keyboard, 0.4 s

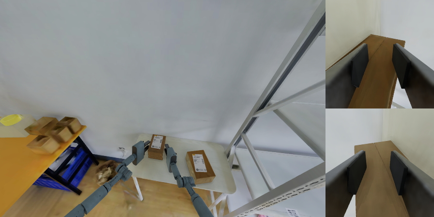R 40 821 539, -23 27 94, -5 96 -29, 37. L -111 814 565, 47 36 80, 6 -92 38, 38. Base. Camera 883, 1 61 80, 100 -1 0

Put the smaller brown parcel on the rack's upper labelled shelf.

R> a3 r1 w2 x1 L> d3 r1 x2
